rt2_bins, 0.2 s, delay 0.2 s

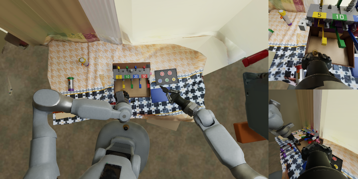R 505 -177 183, 49 80 -34, 85 -53 -1, 0. L 443 62 26, 42 16 -89, 37 -93 0, 30. Camera 364 -40 1082, 10 2 -99, 18 -98 0

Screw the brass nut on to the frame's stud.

0 128 128 128 128 128 128 255 118 122 153 129 127 126 255
